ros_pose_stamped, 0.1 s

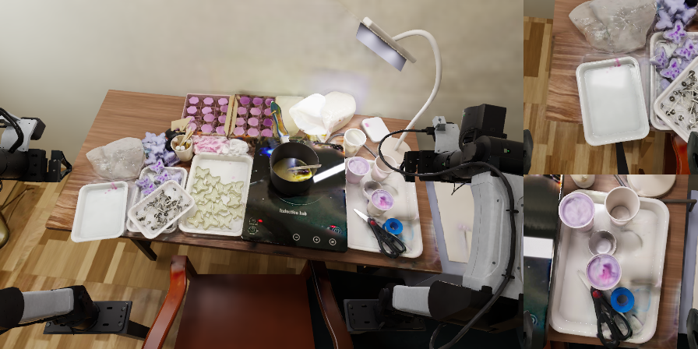R 278 -445 301, 47 0 -88, -2 -100 0, 98. L 275 437 309, 49 -1 -87, -3 -100 -1, 98. Camera -119 -38 916, 53 -3 -85, -1 -100 3
right_pose: {position: {x: 0.2784, y: -0.4453, z: 0.3014}, orientation: {x: 0.970, y: -0.008, z: 0.244, w: 0.000}}
right_gripper: {position: 0.0982}
left_pose: {position: {x: 0.2754, y: 0.4373, z: 0.3095}, orientation: {x: 0.967, y: -0.017, z: 0.256, w: 0.000}}
left_gripper: {position: 0.0982}

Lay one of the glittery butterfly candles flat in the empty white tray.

left_pose: {position: {x: 0.2789, y: 0.4350, z: 0.3051}, orientation: {x: 0.968, y: -0.005, z: 0.252, w: 0.001}}
